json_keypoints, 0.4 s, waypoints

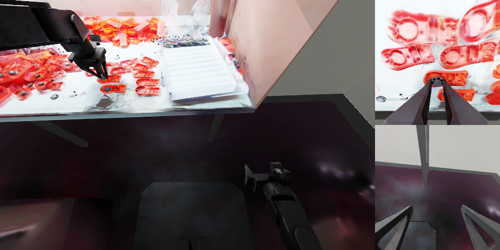R 326 -262 -167, 83 -7 -55, 1 -99 14, 99. L 636 360 25, 1 0 -100, 3 -100 0, 23. Base. Camera 220 23 353, 50 1 -87, 0 -100 -1
{"right": {"points": [225.5, -253.9, -101.4, 325.1, -203.6, -175.3, 326.2, -321.1, -158.6]}, "left": {"points": [634.3, 359.8, 144.9, 636.7, 338.5, 24.9, 635.3, 381.1, 24.9]}, "base": [0.0, 0.0, 0.000]}

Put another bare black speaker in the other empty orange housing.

{"right": {"points": [225.5, -254.0, -101.3, 325.1, -203.6, -175.3, 326.2, -321.1, -158.6]}, "left": {"points": [633.2, 359.6, 139.1, 635.1, 344.5, 19.1, 634.2, 374.5, 19.1]}, "base": [0.0, 0.2, 0.000]}
